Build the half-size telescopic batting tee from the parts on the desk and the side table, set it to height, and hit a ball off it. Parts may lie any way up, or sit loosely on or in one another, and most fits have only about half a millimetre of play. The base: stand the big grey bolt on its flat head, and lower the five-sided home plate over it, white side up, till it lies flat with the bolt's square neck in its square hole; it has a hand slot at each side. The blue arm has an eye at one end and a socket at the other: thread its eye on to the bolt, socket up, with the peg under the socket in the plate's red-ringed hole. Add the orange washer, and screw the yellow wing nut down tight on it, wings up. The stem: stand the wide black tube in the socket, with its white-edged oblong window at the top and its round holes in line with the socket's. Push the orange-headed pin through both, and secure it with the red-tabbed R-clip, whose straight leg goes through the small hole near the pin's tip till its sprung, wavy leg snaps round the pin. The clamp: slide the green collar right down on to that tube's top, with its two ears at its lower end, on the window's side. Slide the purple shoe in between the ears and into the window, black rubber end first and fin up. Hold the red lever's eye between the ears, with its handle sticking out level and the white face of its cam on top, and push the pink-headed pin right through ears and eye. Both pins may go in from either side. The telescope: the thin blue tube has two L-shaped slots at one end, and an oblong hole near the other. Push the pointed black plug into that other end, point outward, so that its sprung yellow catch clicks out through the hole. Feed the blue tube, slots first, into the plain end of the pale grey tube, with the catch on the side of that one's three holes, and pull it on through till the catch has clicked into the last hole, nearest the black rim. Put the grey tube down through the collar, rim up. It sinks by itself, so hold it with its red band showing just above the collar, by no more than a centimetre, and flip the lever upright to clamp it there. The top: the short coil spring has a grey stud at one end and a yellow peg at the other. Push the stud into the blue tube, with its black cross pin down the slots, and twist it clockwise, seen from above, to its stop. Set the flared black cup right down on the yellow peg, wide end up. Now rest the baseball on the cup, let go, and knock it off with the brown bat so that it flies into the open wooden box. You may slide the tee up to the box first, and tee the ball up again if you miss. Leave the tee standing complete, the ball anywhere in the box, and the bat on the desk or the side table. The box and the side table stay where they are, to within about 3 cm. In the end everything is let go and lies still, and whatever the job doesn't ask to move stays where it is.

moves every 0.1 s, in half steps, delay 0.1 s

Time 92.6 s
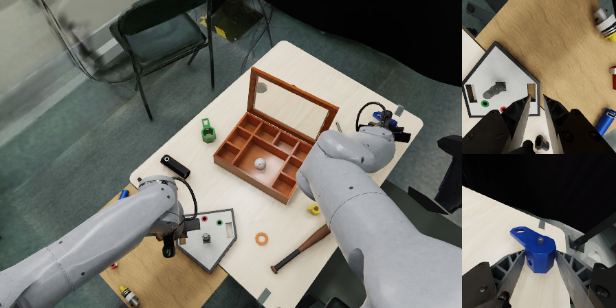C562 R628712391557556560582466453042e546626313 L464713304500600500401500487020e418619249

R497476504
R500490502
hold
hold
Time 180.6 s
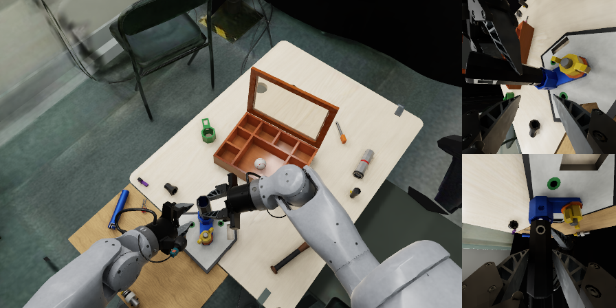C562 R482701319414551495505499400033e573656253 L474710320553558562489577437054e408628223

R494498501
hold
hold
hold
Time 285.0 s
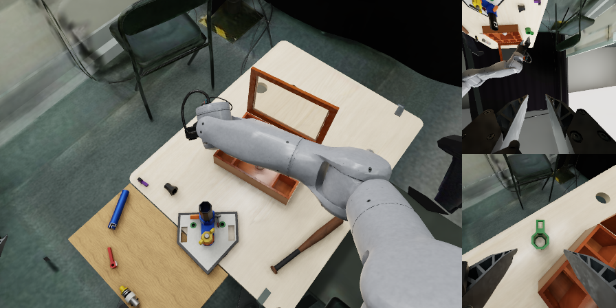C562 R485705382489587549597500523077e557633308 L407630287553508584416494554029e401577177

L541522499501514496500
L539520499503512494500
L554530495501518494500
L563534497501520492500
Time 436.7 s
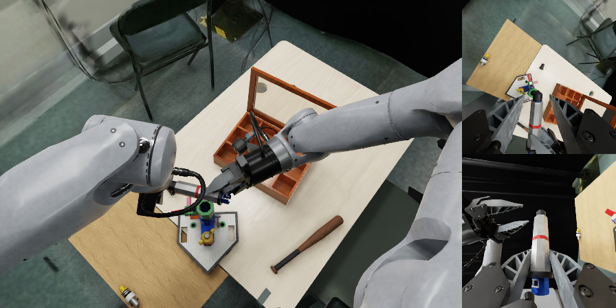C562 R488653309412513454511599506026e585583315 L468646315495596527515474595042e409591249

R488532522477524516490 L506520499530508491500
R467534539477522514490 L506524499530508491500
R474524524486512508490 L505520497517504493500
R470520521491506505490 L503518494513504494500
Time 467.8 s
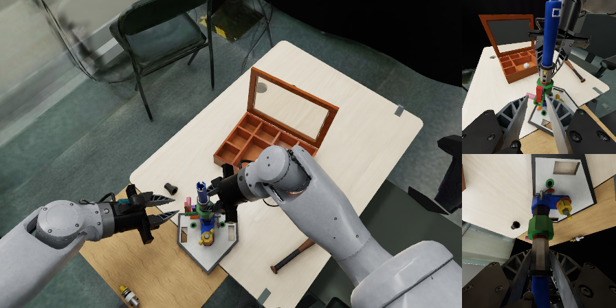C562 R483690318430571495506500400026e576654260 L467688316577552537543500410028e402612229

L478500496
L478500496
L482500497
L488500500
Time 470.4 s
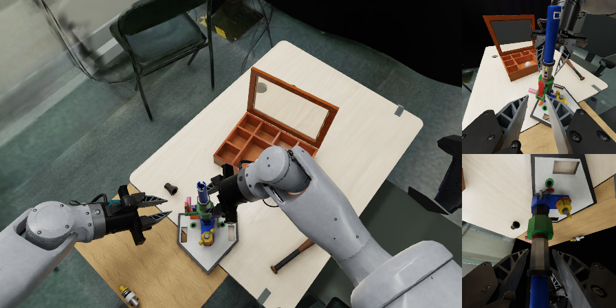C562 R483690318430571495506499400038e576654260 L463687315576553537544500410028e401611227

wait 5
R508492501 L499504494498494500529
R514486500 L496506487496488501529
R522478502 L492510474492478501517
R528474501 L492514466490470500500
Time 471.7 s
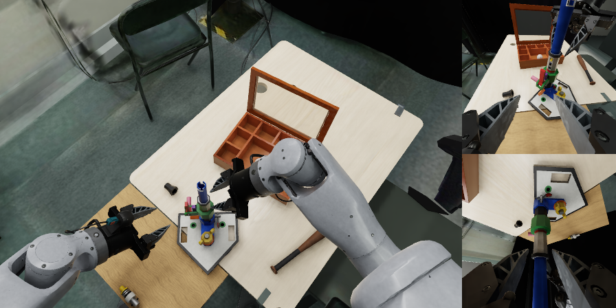C562 R489683319430571495506500400038e581652260 L459690308561558554570494429056e397609213

L491518456488464500500
L495518457486466500500
L493518456486466500500
L493516458488466500500
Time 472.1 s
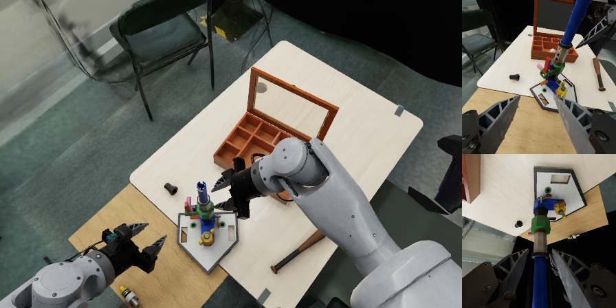C562 R490683319430571495506500400038e581652260 L456693301544563563586489450056e397608204

L493516458488466500500
L495516459488466500500
L493516458488466500500
L493516458488466500500
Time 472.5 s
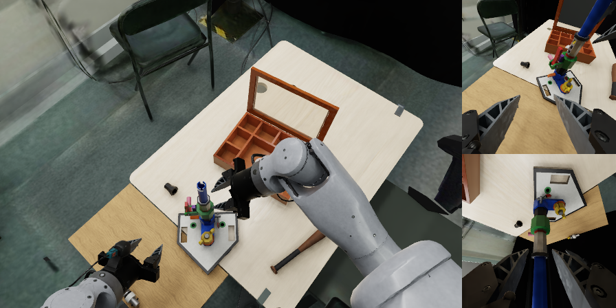C562 R490683319430571495506500400038e581652260 L453696294527569568596487475056e397608198

L495516459488466500500
L497516459488466500500
L495514461490466500500
L497514461490466500500
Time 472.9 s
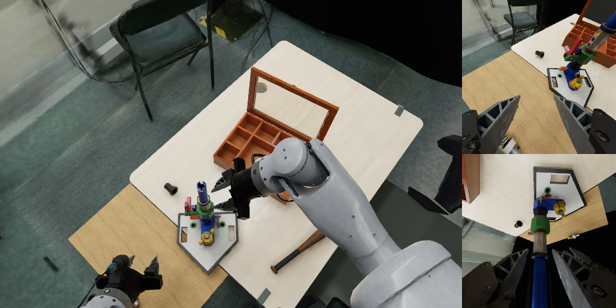C562 R490683319430571495506500400038e581652260 L449699287508574566599488502056e398610195

L499514461488466498500
L498514463488466498500e511528496
L496514465490466500500e513530496
L499516461490466498500
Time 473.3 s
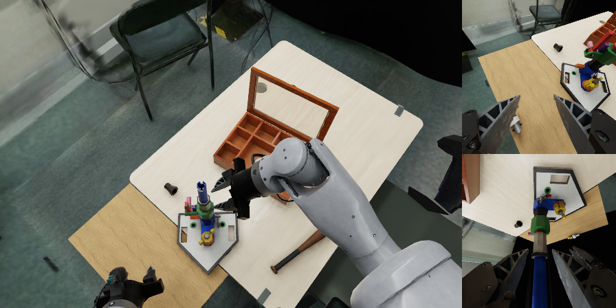C562 R490683319430571495506500400038e581652260 L446702279490579560595490529056e400614195

L499514461488466498500
L496514463488466500500
L499512467490468500500
L499512467490470498500
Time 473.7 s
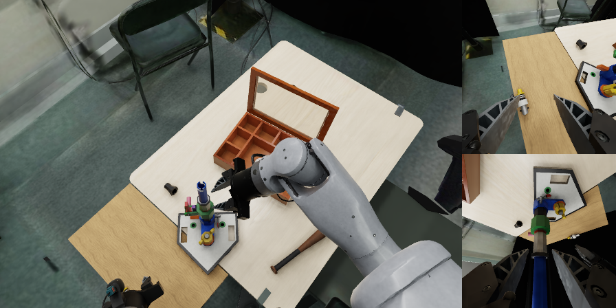C562 R490683319430571495506500400038e581652260 L444705272475583549585494553056e402619196

L502510478494480499500
L501508484496484499500
L499508484494484501500
L499506484494486501500
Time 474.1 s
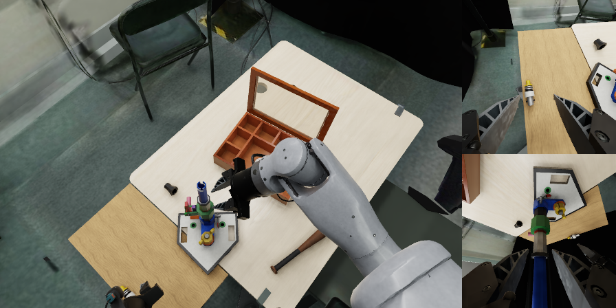C562 R490683319430571495506500400038e581652260 L443707267468585541575497566056e403623197

L500506486496486499500
L502506490496490499500
L502504490496492499500
L500504488496488499500
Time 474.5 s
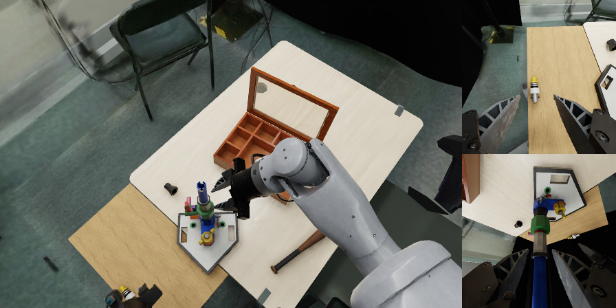C562 R490683319430571495506500400038e581652260 L442708265464586536569499572056e404625198

L500506488496490499500
L503504494
L503502496
L505500497
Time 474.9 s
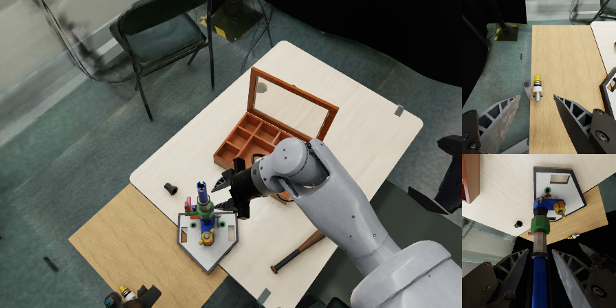C562 R490683319430571495506500400038e581652260 L441708263462587533566500575056e405626199

L504500499
L504500501
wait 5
L495516503500500500494
L491530507500500500494
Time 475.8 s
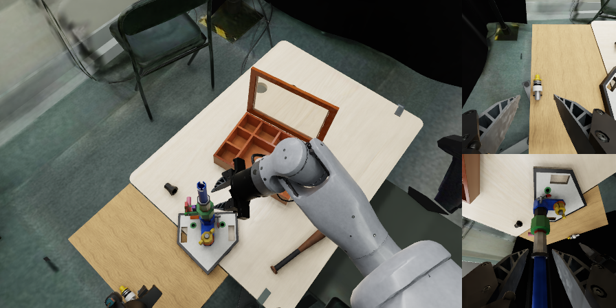C562 R490683319430571495506500400038e581652260 L442709263462587532566500575055e405626199

L486540510500500500489
L488540510500500500492
L488534508500498500495
L493522507
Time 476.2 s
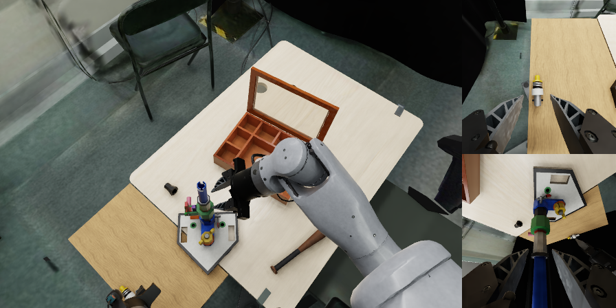C562 R490683319430571495506500400038e581652260 L439716265463587532566500576044e406628200

L493516507
L495516507
L493516505
L495514505
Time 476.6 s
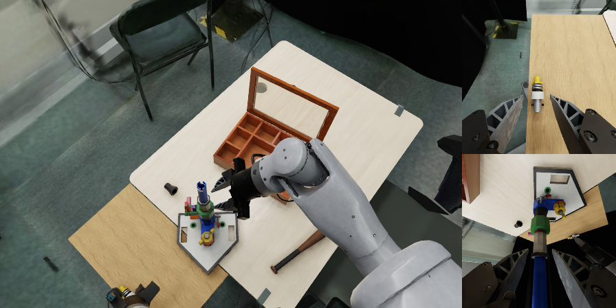C562 R490683319430571495506500400038e581652260 L438719266462587532565500576044e407629201

L495510503
L497510506
L495512505
L495510505
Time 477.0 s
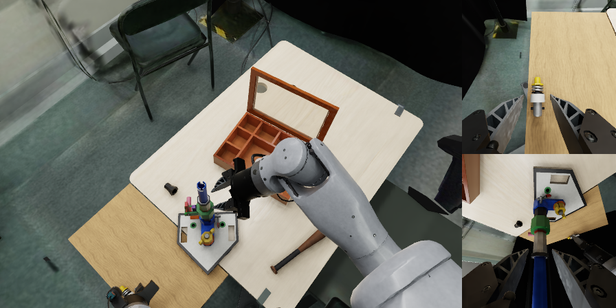C562 R490683319430571495506500400038e581652260 L437722267462587532565500576044e407629201

L498504502
hold
hold
hold
L502500500500502500460
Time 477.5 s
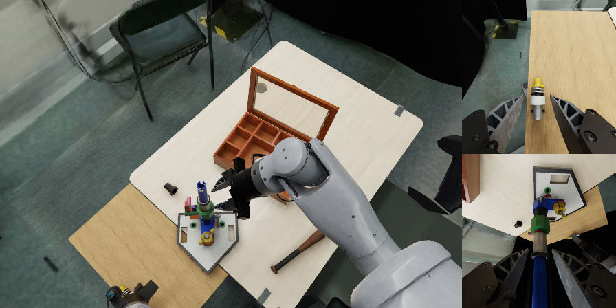C562 R490683319430571495506500400038e581652260 L437723267462587532565500576044e407630201

L502500500500502500460
L500500500500500500470
L500500500500500500477
L500500500500500500477
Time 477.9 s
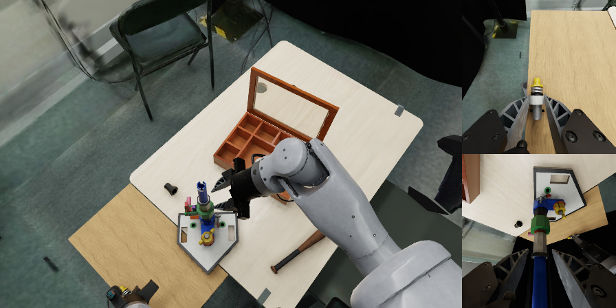C562 R490683319430571495506500400038e581652260 L437723267462587532565500576024e407629201

L500500500500500500477
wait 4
L500492502
L500482502
L498464502
L495450503
L495452503
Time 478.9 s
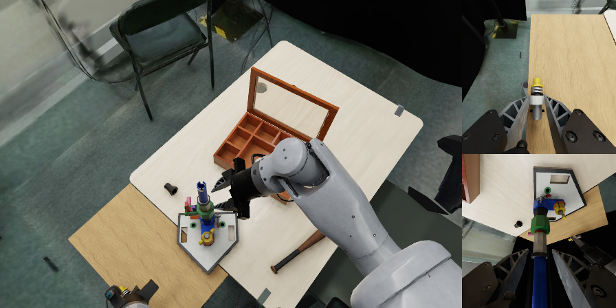C562 R490683319430571495506500400038e581652260 L437718267463587532565500576024e406628201

L495458503
L496476501
L495490503
L496498501
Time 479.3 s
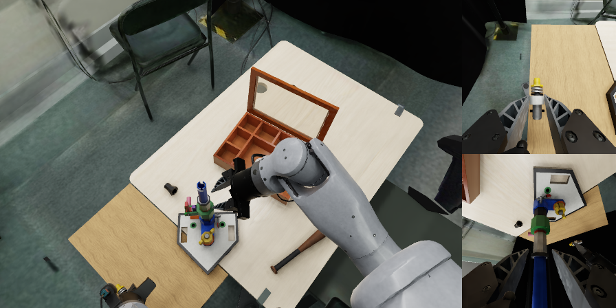C562 R490683319430571495506500400038e581652260 L437712267463587532565500576024e405626200

L496498501
L496498501
L496498501
L496498501
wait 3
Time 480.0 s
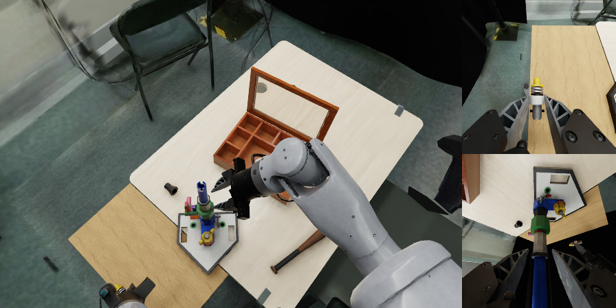C562 R490683319430571495506500400038e581652260 L437712268463587532565500576024e405625200

hold
R503482507506496501511 L504496501502508498490
R508462514510492502511 L506492503505514495490
R514444525516490501507 L508488501505518493490
R517434531520488501500 L508486501505520493490
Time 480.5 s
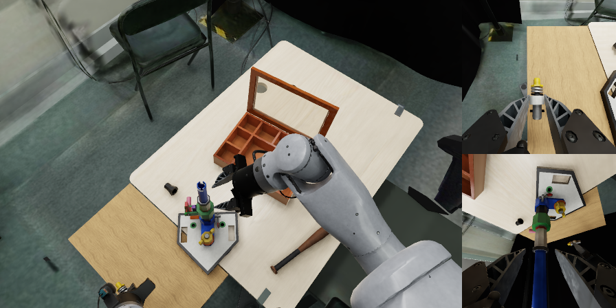C562 R491678320430571496510503401049e583651262 L438710268467587536570497571024e403623198

R517432529520486501500 L508486501505522493490
R519436534522484502500e527474543 L508486501505524493490
R522436538524482502500e527472543 L510484502506526491490
R522448536522486502500 L508486501505520493490
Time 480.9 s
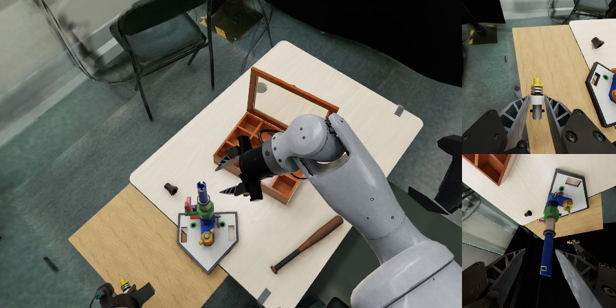C562 R495666325429570497520517404049e586647269 L440707269480587545581489558024e401616193

R524450539524484504500 L508482503506524491490
R527452543528478505500 L515480505508532489490
R530454550530476505500 L508476503508534489490
R528460547527476507500 L510478502508534487490
